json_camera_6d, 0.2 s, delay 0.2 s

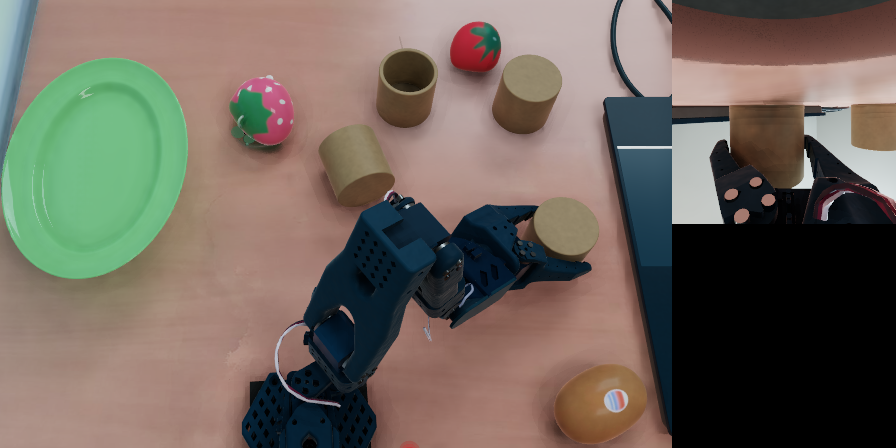R 194 3 689, 73 -34 59, -61 -72 34, 59. Camera 650, 0 -45 -89
{"arm": {"position": [0.194, 0.003, 0.689], "rotation": [-0.308, 0.608, 0.731, -0.605, -0.719, 0.342], "gripper": 0.059}}

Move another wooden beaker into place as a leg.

{"arm": {"position": [0.192, -0.001, 0.692], "rotation": [-0.288, 0.601, 0.745, -0.614, -0.714, 0.338], "gripper": 0.075}}
